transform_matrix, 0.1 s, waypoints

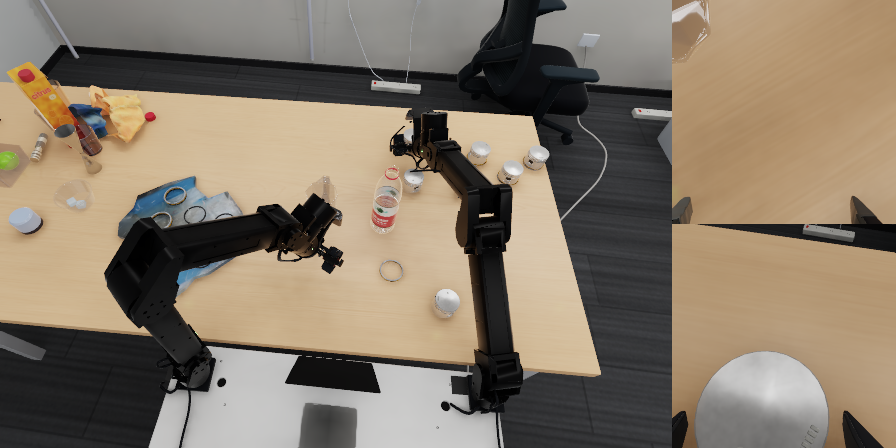R 680 -179 34, 79 14 -60, 18 -98 0, 71. L 286 68 51, 36 -22 -91, -52 -86 0, 72. Camera -158 1 867, 54 3 -84, 6 -100 1
right matrix: 0.588 0.179 0.789 0.680 0.109 -0.984 0.142 -0.179 0.802 0.003 -0.598 0.034; gripper: 0.071
left matrix: 0.777 -0.518 0.358 0.286 -0.469 -0.856 -0.219 0.068 0.420 0.003 -0.908 0.051; gripper: 0.072

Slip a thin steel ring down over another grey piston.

right matrix: 0.583 0.180 0.792 0.671 0.110 -0.984 0.143 -0.185 0.805 0.004 -0.593 0.065; gripper: 0.073
left matrix: 0.829 -0.403 0.388 0.294 -0.368 -0.915 -0.166 0.115 0.422 -0.005 -0.906 0.053; gripper: 0.073
